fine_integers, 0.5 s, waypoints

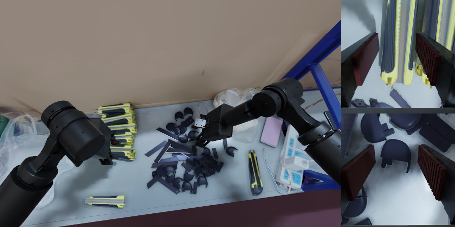R 622 -71 17, 7 33 -94, 97 -23 -1, 51. L 557 223 43, -1 0 -100, 100 -1 -1, 45. Camera 435 17 723, 36 0 -93, -2 -100 -1
62205,-7126,1674,-22766,-17917,-3843,5097,55703,22267,4326,-22229,-22101,68,4514

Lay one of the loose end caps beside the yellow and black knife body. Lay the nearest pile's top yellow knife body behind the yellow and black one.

62208,-7075,1679,-22762,-17911,-3844,2818,55715,22262,4332,-22225,-22105,68,2117
